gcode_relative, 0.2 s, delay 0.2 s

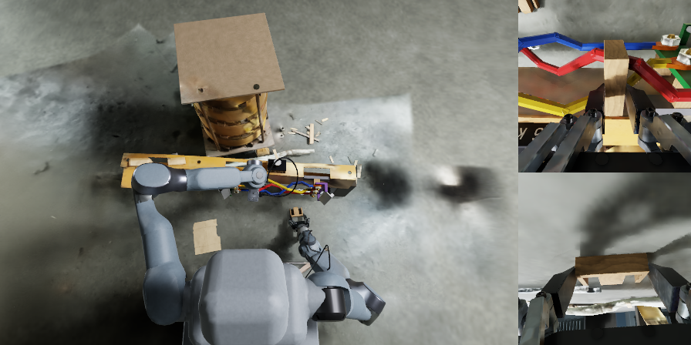R 382 -260 13, 71 7 -71, -9 100 0, 72. L 471 -24 332, 25 -2 -97, 6 100 -1, 20. Camera 57 -22 1546, 36 -2 -93, -2 -100 1

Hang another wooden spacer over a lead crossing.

T1 G91 G1 X0.2 Y0.1 Z11.0 A0.0 B0.0 C0.0 S58.5
T2 G91 G1 X0.2 Y1.1 Z0.8 A0.0 B0.0 C0.1 S6.3
